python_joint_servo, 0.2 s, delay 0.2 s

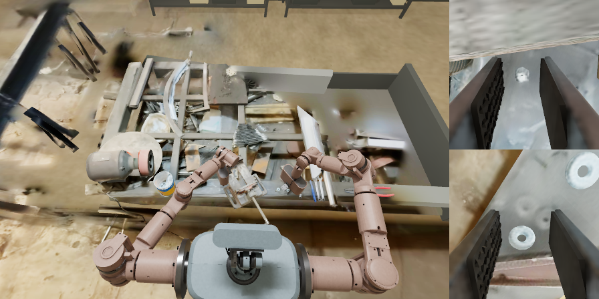R joints -3 84 -44 -56 117 52 -83, 478 -284 12, 0 1 -100, 82 57 0, 32. L joints 16 114 16 -12 -95 74 31, 525 98 12, 0 1 -100, -94 -35 0, 23. Camera -89 38 1318, 54 3 -84, 4 -100 -1
right.servo_j([-0.046, 1.466, -0.773, -0.980, 2.039, 0.915, -1.454])
right.gripper.move(0.032)
left.servo_j([0.284, 1.998, 0.278, -0.211, -1.665, 1.299, 0.546])
left.gripper.move(0.023)

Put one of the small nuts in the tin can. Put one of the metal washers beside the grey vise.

right.servo_j([-0.052, 1.469, -0.773, -0.973, 2.037, 0.914, -1.450])
right.gripper.move(0.028)
left.gripper.move(0.019)
